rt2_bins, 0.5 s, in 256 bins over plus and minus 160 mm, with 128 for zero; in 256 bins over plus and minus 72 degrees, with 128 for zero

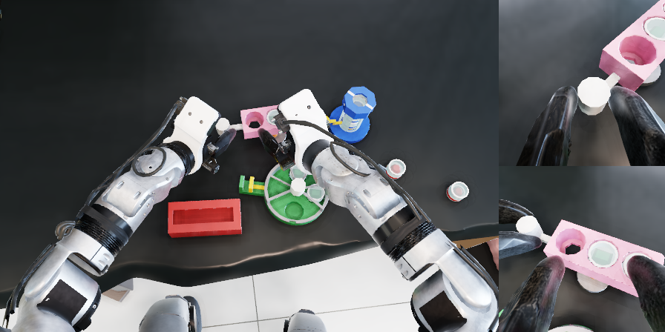R 397 -26 86, 66 50 -57, 60 -80 -1, 45. L 400 68 52, 72 -44 -54, -52 -85 -1, 22. Camera 91 -8 723, 35 3 -94, 9 -100 0

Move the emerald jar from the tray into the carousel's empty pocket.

0 128 128 128 128 128 128 92 138 133 128 128 128 128 255
